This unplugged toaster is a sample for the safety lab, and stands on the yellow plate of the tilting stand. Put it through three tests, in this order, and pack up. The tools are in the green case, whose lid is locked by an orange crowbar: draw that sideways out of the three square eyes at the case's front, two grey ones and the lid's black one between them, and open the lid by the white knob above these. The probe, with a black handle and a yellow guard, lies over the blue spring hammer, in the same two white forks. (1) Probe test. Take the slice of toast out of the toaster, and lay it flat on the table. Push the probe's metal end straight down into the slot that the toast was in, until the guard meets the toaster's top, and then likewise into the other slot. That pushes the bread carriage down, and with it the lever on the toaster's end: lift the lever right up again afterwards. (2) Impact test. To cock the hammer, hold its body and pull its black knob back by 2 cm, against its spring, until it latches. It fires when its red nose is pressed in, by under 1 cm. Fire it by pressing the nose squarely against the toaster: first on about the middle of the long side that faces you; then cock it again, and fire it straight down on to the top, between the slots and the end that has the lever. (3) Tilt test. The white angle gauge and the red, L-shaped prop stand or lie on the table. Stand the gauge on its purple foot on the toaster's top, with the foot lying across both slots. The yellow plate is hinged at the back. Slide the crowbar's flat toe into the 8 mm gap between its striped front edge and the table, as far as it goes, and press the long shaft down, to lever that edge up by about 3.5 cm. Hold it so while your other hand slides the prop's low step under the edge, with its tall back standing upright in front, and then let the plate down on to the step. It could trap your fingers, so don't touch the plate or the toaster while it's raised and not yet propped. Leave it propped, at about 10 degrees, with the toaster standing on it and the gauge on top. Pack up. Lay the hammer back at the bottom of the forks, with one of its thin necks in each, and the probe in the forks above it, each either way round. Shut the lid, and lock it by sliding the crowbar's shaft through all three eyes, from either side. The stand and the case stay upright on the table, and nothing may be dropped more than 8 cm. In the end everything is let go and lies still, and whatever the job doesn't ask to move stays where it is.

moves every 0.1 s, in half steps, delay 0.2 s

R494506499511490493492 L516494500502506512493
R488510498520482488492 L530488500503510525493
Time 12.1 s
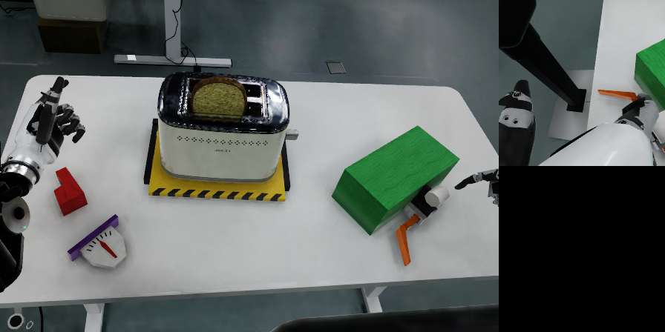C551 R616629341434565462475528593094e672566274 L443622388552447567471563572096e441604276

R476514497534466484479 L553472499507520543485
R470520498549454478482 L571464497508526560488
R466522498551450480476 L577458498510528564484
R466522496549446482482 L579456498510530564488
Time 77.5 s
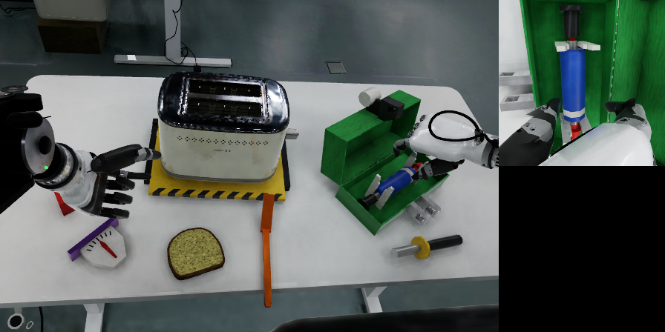C551 R601647381487598518440478577045e658572304 L481623349579530554464593500045e437553266

R498504498
R498504498
R500504498
R498504498
R498504498
R498504498
R498504498
R500504498
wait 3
R500510498
R500520498
R500538500
R500550500
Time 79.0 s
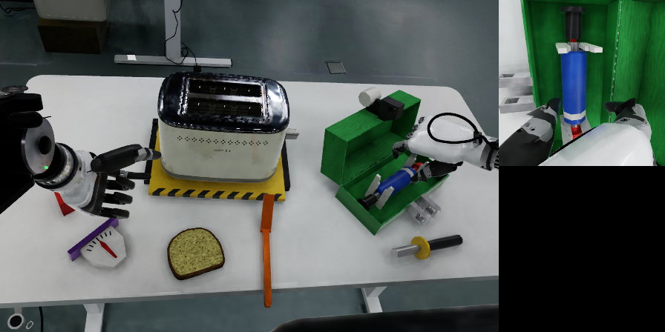C551 R601649380487598518440478577045e657574305 L481623349579530554464593500045e437553266

R498558498498502498500
R498560498
R496544498
R499532496
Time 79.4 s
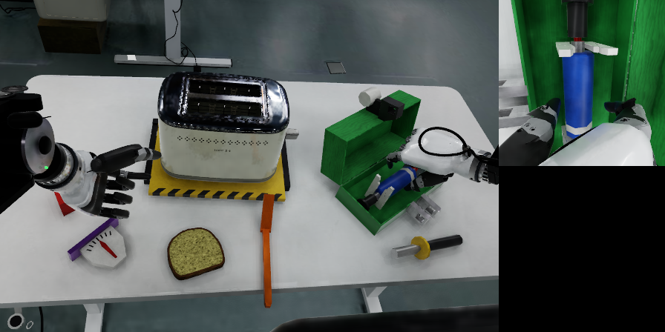C551 R601659381488598518440478577045e655578307 L481623349579530554464593500045e437553266

R494516497500500500487
R491508493500500500487
R493500495500500500460
R498502498500500500465
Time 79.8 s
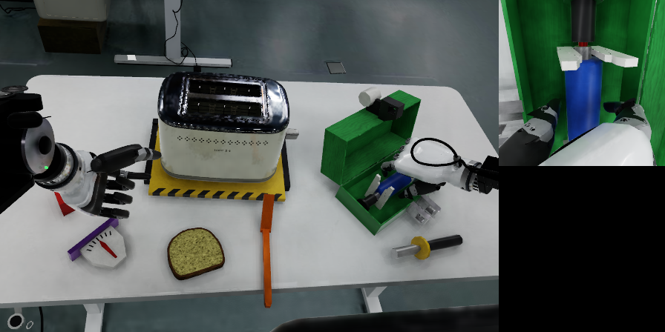C551 R600663380488598518440478577037e654581308 L481623349579530554464593500045e437553266

R500502500500500500470
R500502498500500500470
R500502500500500500470
R500484500
R500464498
R502428502
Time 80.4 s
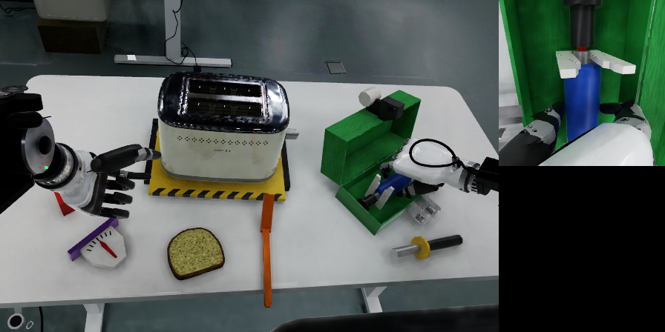C551 R600663380488598517440479577034e655580308 L481623349579530554464593500045e437553266

R503404506
R501414508
R503434508
R501466506
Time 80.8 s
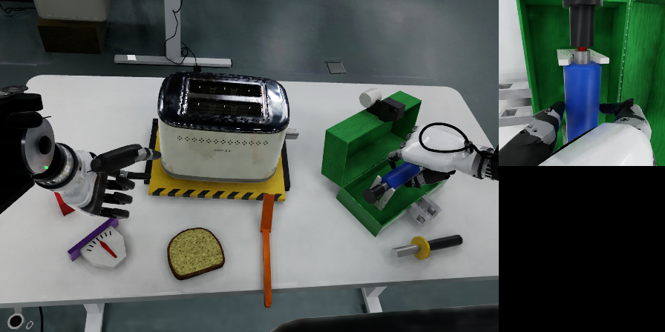C551 R600649379488598517440479577034e657574305 L481623349579530554464593500045e437553266

R501482506
R499492504
R499494504
R499494504
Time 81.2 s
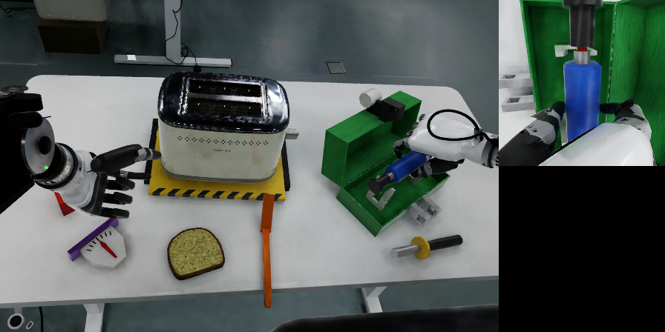C551 R600645380488598517440479577034e658571304 L481623349579530554464593500045e437553266

R500494502
R500494502
R499494504
R499494504
R499494504
R500494502
R500494502
R499494504
R499494504
R498494504
R498494504
R498494502
R498496502
R499496504
R499494504
R498494502
R498496502
R499496504
R499494504
R498494502
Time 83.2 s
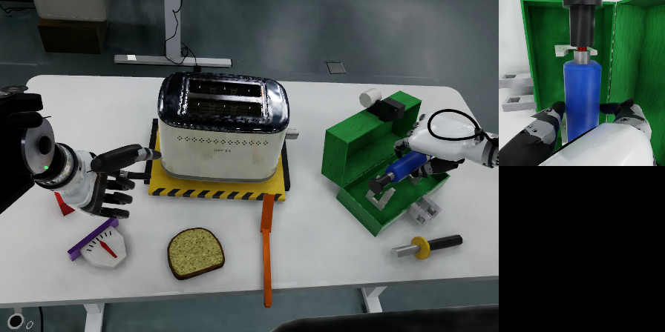C551 R600645380488598517440479577034e658571304 L481623349579530554464593500045e437553266

R498496502
R499496504
R499494504
R498496502
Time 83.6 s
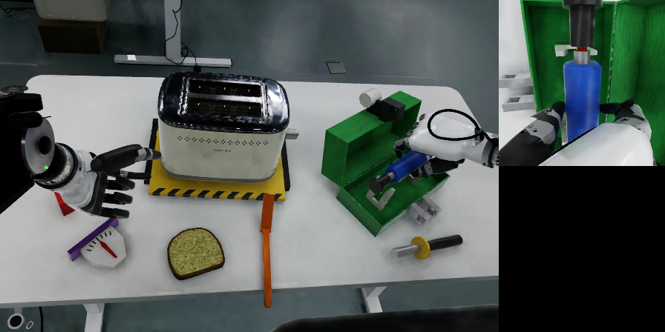C551 R600645380488598517440479577034e658571304 L481623349579530554464593500045e437553266

R498496502
R498496502
R479488491500496502490 L511508479499502496500
R460480481499494504490 L523516459495504491500
R428462463499488508490 L540536424486506484500
R408452448498484512490 L551550402480508479500
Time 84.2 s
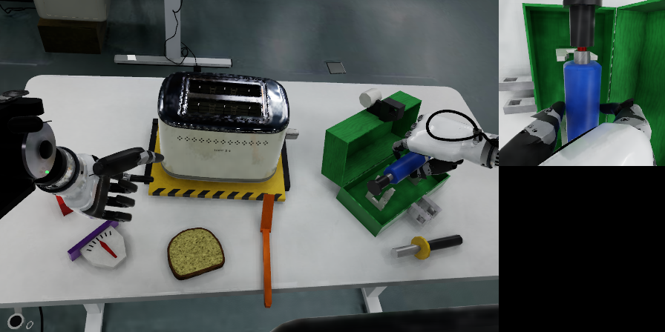C551 R596644377487598516438479576034e658570304 L484625345581529552467594499045e436554264

R399448441500482516490 L555554388475512475500
R399452437500482518490 L557550388472512470500
R400460433497484524490 L543532415475508475500
R398464428498484530490 L532518438480508479500e501498506
